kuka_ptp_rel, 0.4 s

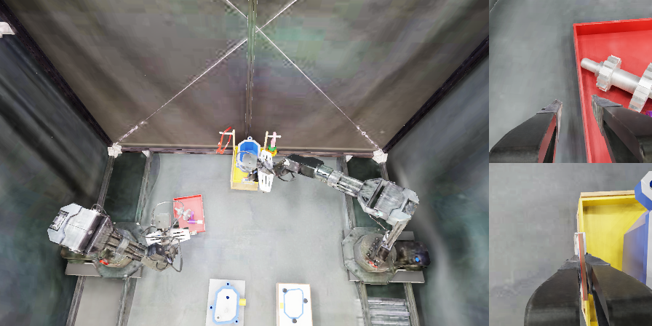R joints -36 14 7 -149 -38 127, 250 -6 143, 4 61 -79, 100 -4 2, 2. L joints -16 5 60 51 68 -156, 109 289 49, 79 13 -60, 16 -99 0, 21. Camera -167 16 1135, 44 0 -90, 2 -100 1

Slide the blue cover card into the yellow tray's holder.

R: PTP_REL {A1 0.08, A2 0.62, A3 0.88, A4 0.96, A5 1.33, A6 -1.16}
R: GRIP(0.0)
L: GRIP(19.7)
